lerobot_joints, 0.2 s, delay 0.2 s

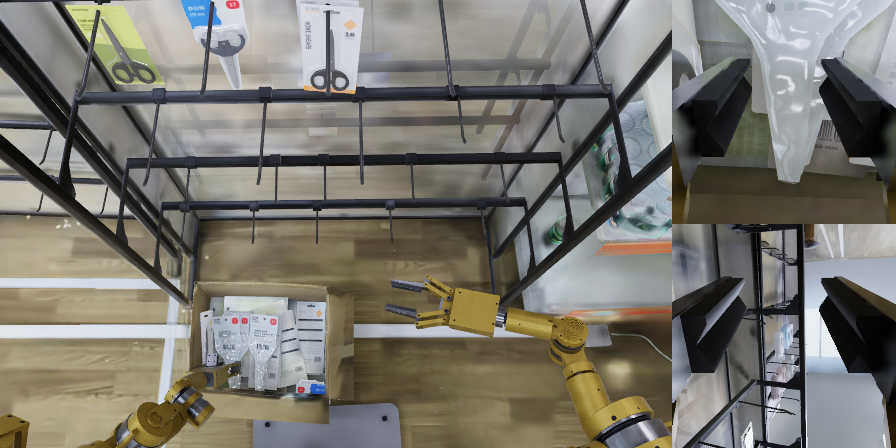R joints -112 63 101 -87 115 66 75, 367 -178 619, 30 93 -21, -95 31 3, 44. L joints 64 104 -147 -6 84 14 -44, 293 273 153, 27 -15 -95, -2 -99 15, 41. Camera 68 -50 1909, 35 -1 -94, -5 -100 -1
{"right_j1.pos": -112.5, "right_j2.pos": 63.3, "right_j3.pos": 101.1, "right_j4.pos": -86.8, "right_j5.pos": 114.8, "right_j6.pos": 66.1, "right_j7.pos": 75.0, "right_grip.pos": 49, "left_j1.pos": 63.9, "left_j2.pos": 104.1, "left_j3.pos": -146.7, "left_j4.pos": -5.5, "left_j5.pos": 84.2, "left_j6.pos": 14.0, "left_j7.pos": -43.7, "left_grip.pos": 45}

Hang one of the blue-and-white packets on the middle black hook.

{"right_j1.pos": -112.5, "right_j2.pos": 63.3, "right_j3.pos": 101.1, "right_j4.pos": -86.8, "right_j5.pos": 114.8, "right_j6.pos": 66.1, "right_j7.pos": 75.0, "right_grip.pos": 49, "left_j1.pos": 64.0, "left_j2.pos": 105.4, "left_j3.pos": -144.6, "left_j4.pos": -8.2, "left_j5.pos": 76.1, "left_j6.pos": 15.3, "left_j7.pos": -37.2, "left_grip.pos": 44}
